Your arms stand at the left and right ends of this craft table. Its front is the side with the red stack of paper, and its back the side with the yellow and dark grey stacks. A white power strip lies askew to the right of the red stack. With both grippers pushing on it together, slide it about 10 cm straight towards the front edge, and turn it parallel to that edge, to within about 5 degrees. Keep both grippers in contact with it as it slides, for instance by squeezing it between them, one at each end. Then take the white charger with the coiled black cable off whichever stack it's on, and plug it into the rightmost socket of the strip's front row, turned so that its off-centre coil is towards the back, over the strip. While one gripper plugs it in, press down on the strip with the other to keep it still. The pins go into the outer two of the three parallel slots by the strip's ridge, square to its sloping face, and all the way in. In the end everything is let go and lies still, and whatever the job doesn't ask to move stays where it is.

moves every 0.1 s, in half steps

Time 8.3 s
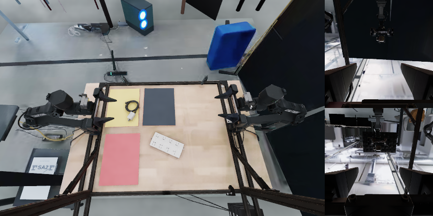C564 R558639321400505496504502400080 L446637315600502500500501600080

R498508496498500496500 L503508499501500503500
R494516491495500492500 L506516499501502506500
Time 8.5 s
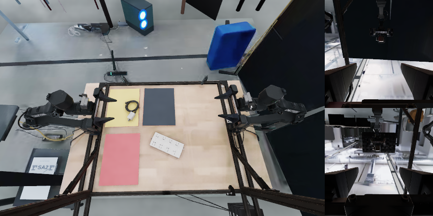C564 R558639320400507495505502400080 L446638315600502500500501600080

R487538483489500484465 L513536494504504512465
R483552475484500476465 L519552493505504518465
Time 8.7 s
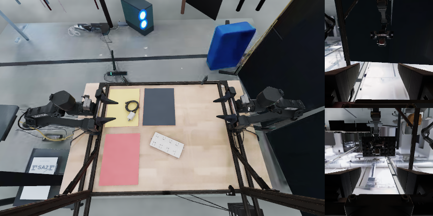C564 R557643318401512495505497400060 L448642314600507498502499600060

R479572466480500468476 L522570491508506521477
R476582459476502463494 L525580490507508526494
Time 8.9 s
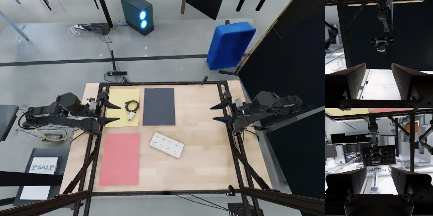C564 R555648315402520494505492400046 L449647314599513497503497600046

R470600450476506456500 L535600486510512532500
R464610444477508450500 L541612483510512537500
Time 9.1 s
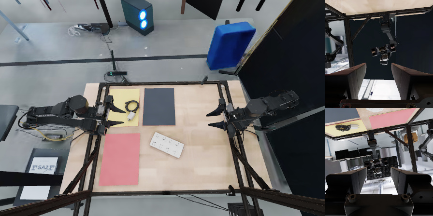C564 R551661309408538493500481402046 L454659312596527493509494599045

R462618441483508449500 L544622483510514540500
R462618441486510451500 L544620483509514539500
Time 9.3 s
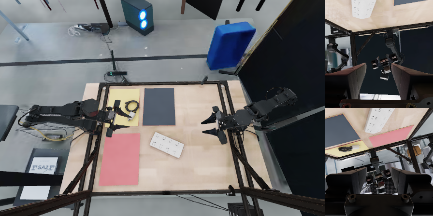C564 R548670305414551493494476403046 L457668311592537491513493599045

R462616441493512455500 L544622483509516539500
R463616442497514456500 L543620484507516538500
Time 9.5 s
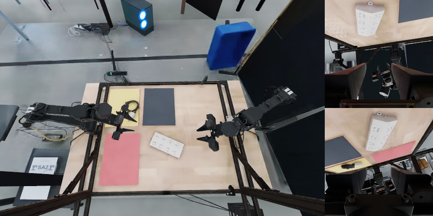C564 R544686297426568495485476404046 L463684309583554486521492597045

R463616442502516459500 L541620483506516539500
R463614442506518461500 L543618484504516538500
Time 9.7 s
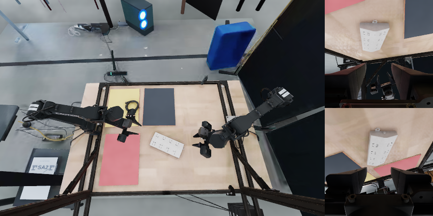C564 R540697291437578500476481405046 L467697307574565483528494596045

R466604445510516469500 L538608484505514534500
R470594450513514472500 L535598486502514530500
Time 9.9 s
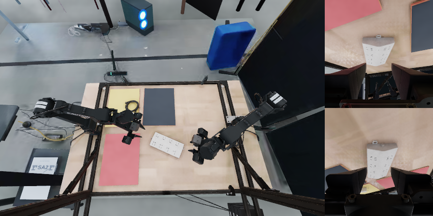C564 R537707286446584507469487406046 L470707305565574480533496594045

R475578461511512479500 L530576490501510524500
R480562468511510483500 L524562492500508519500
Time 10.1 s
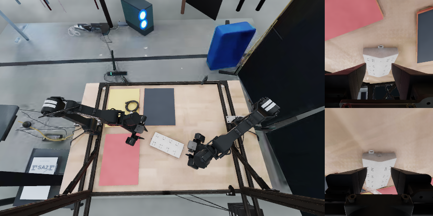C564 R535715282453587512465494407046 L473715305558579478536499593045

R485542479506506490500 L516542493500506512500
R492528486506504494500 L509528496502504508500
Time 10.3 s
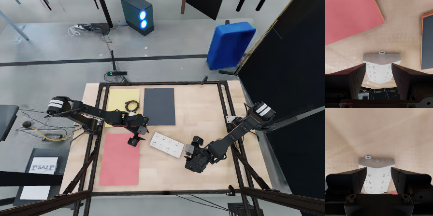C564 R534719280456588515463497407046 L474718304554581477538501593045

R495514492 L504512498
R498504496 L503504499
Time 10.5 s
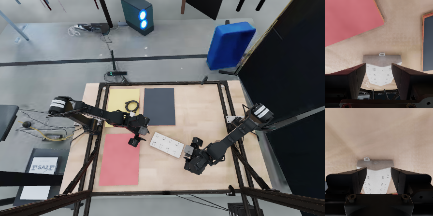C564 R534720280457589516462499407046 L474719304553582478538500592045

hold
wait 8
R501506503 L503504502
